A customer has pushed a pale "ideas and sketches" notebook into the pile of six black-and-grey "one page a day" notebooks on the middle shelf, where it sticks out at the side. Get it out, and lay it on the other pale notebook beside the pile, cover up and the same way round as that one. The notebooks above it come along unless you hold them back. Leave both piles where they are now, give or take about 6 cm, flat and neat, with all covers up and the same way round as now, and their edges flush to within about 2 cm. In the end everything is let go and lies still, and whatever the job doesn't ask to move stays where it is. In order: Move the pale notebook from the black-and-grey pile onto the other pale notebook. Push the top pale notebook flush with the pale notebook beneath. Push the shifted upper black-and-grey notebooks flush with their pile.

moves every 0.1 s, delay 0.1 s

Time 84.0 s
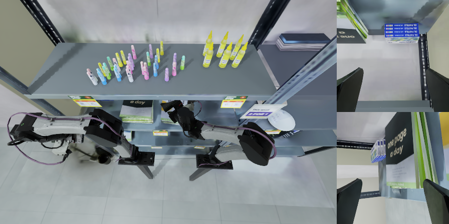C558 R499671368456526586543590494086 L387657329500587549400500501087

R511530493492500489500
R509521495494500492500
R506515497496500494500
R505509498497500496500
R502505499
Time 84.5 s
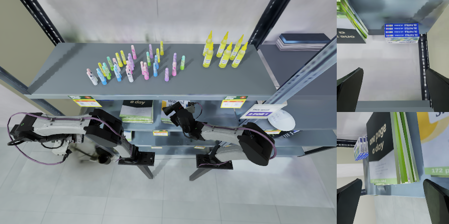C558 R501679365459536584551585488086 L387657329500587549400500501087

R501502499
hold
R499498501
R499498501
R499498501
R499498501
R499498501
R499498501
R499498501
R499498501
R499498501
R499498501
R499498501
R499498501
R499498501
R499498501
R499498501
hold
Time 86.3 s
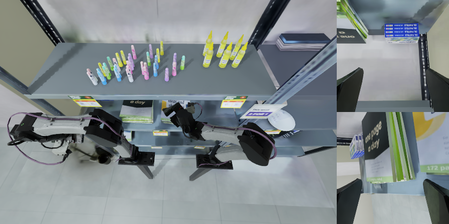C558 R502681365459538583553584488086 L387657329500587549400500501087

hold
hold
hold
hold
hold
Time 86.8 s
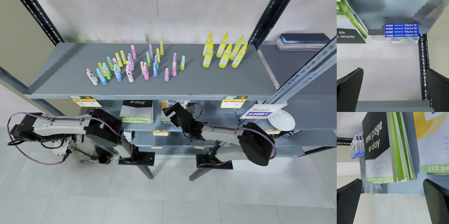C558 R502680365459538583552584488086 L387657329500587549400500501087

done
